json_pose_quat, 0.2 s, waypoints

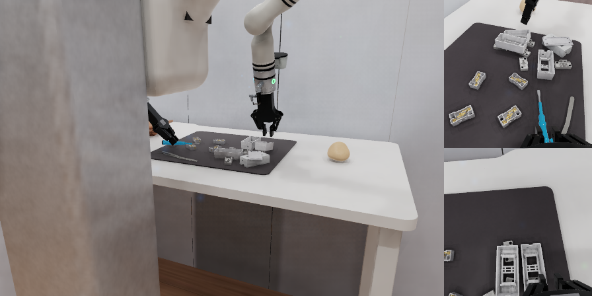R 388 -123 74, 32 -1 -95, -2 -100 1, 16. L 284 140 47, 20 -61 -77, -95 -32 0, 18. Camera -517 -386 295, 87 40 -28, 41 -91 0
{"right": {"position": [0.388, -0.123, 0.074], "rotation": [0.004, 0.987, -0.007, 0.163], "gripper": 0.016}, "left": {"position": [0.284, 0.140, 0.047], "rotation": [0.201, 0.763, -0.549, 0.277], "gripper": 0.018}}

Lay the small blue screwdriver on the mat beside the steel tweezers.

{"right": {"position": [0.389, -0.122, 0.071], "rotation": [0.004, 0.985, -0.007, 0.170]}, "left": {"position": [0.285, 0.128, 0.039], "rotation": [0.224, 0.714, -0.610, 0.260], "gripper": 0.002}}
